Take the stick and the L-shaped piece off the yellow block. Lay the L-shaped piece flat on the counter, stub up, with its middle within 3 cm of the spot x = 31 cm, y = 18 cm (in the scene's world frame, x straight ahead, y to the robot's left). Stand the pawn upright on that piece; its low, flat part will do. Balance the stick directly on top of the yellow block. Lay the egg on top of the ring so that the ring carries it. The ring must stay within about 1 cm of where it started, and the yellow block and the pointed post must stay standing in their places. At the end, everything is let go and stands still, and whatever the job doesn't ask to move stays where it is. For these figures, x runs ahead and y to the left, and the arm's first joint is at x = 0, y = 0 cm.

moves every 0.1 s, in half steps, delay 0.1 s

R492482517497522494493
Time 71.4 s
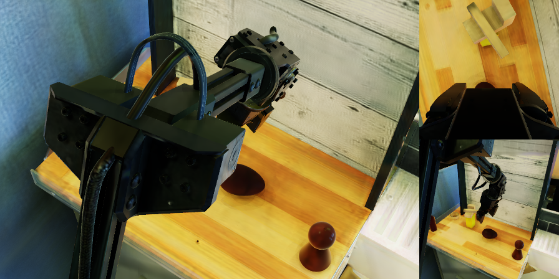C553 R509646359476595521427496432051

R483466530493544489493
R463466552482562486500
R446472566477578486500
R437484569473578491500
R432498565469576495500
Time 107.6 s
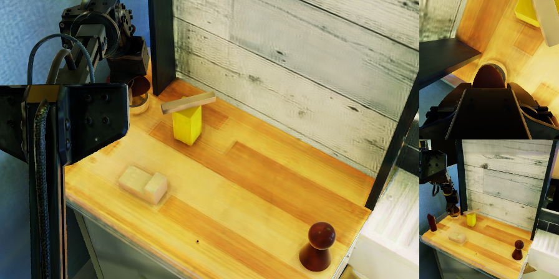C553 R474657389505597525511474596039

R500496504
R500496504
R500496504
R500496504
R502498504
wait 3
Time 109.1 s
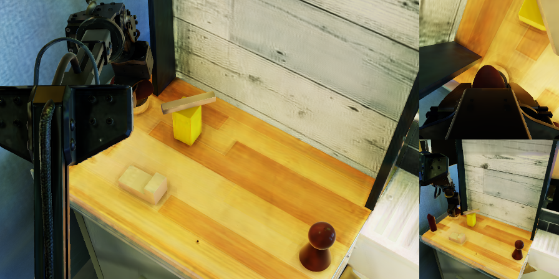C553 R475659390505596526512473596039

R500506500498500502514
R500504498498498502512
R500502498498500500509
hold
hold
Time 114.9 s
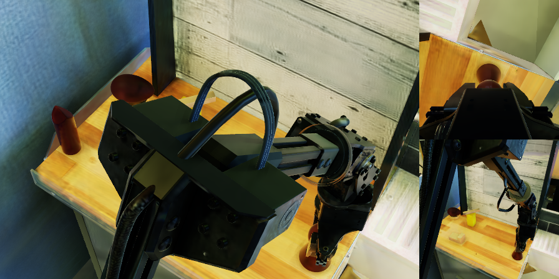C553 R533655329502600502522498597030

R500502498500502502491
R500502500500502500492
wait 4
R505470506504500498490
R509440513507500493490
R484434520506500495490
R456432525502498498490
R421442538
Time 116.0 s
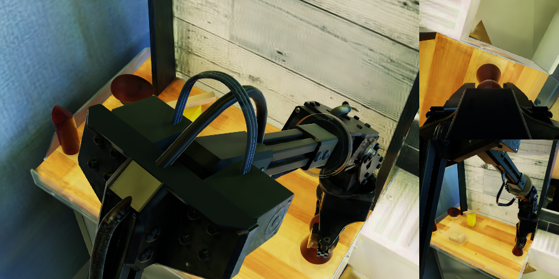C553 R532648330502600502524497597030

R395448551502492498490
R379458560500488498490
R378462565500490496490
R374478567500488498490
R374488565500488498490
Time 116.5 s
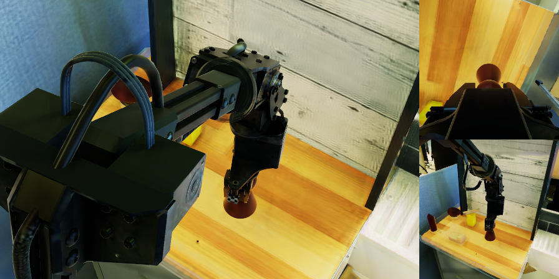C553 R508640340500600500528500596030

R384494564502488496490
R389502557502488498490
R406516546502490498490
R419524538502492498490
R442530526502492498490
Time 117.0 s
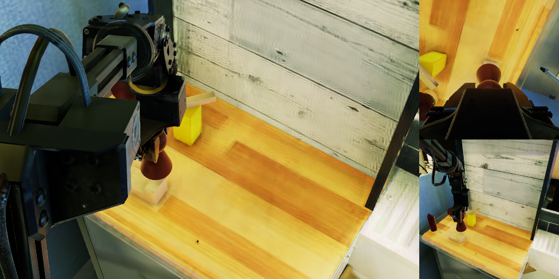C553 R485640352501600501526499597030

R464534520504494498490
R481532508502496500490
R490528499498498500490
R494514501
R496504502
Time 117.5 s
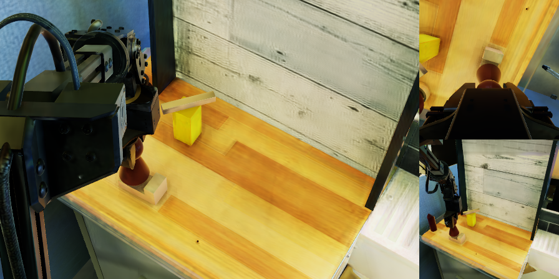C553 R479648355501600500524500597030

R496498504
R494496505
R497496506
R497496506
R496498502
R498498502
hold
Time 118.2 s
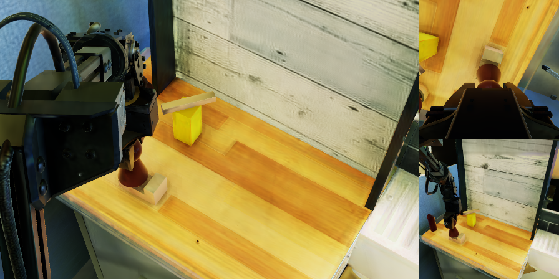C553 R478648355501600500523500597030

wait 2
R500504500
R498510500
R498514502
R498516500
R500514498
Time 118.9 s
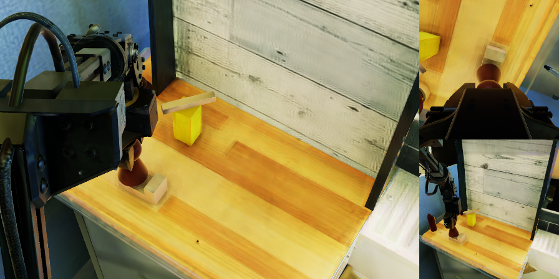C553 R478649356501600501523498597030

R498510498
R498508498500498502521
R500506498500498500521
R500504496498500500514
R499504494
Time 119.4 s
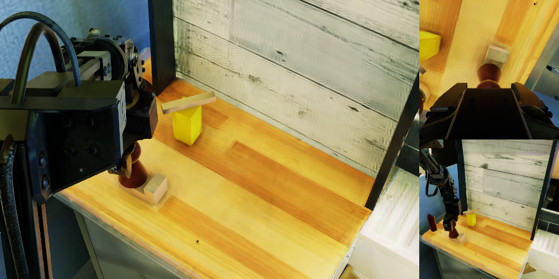C553 R478651356501600503523497597049

R500504496
R502504496
R500504496
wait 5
R501474508506500499500
R502450516510498499500
R499438514508500499500
R499428508506500499500
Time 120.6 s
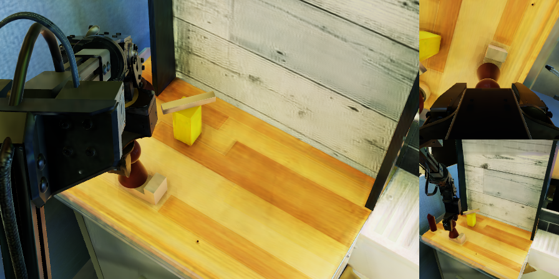C553 R478648356501600502523498597050

R505436506504500500500
R508446503502502498500
R506466503
R505482506
R503488506
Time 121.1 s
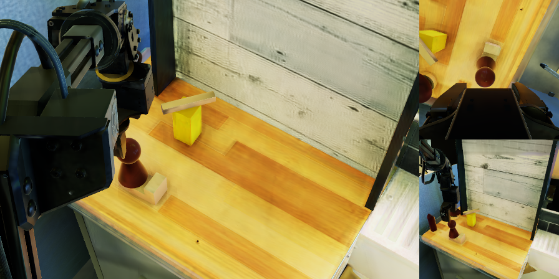C553 R478639355501600501523499597050

R505488506
R505488508
R503492506
R502496502
hold
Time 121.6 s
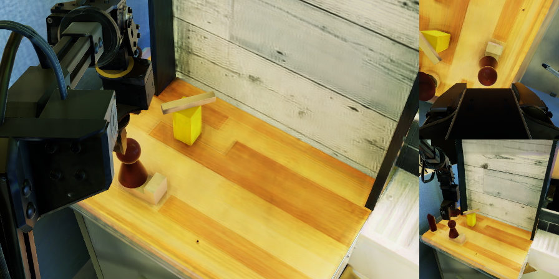C553 R478637356501600502523497597050

hold
hold
hold
hold
hold
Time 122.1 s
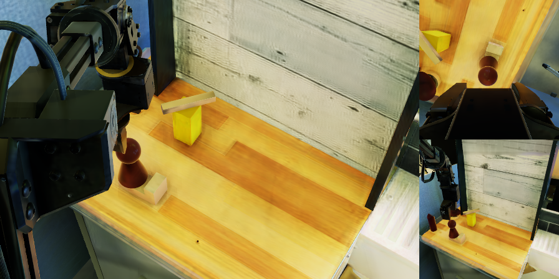C553 R478637356501600503523497597050

hold
hold
hold
hold
hold
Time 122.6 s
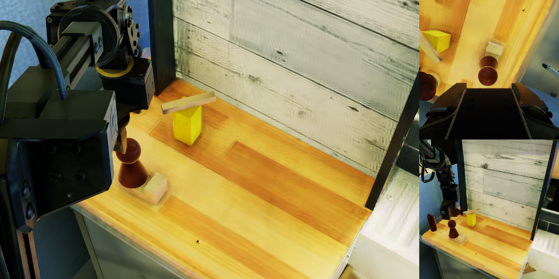C553 R478637356501600503523497597050

hold
hold
hold
hold
hold
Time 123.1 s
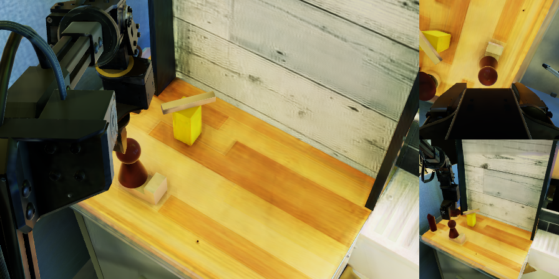C553 R478637356501600503523497597050

done
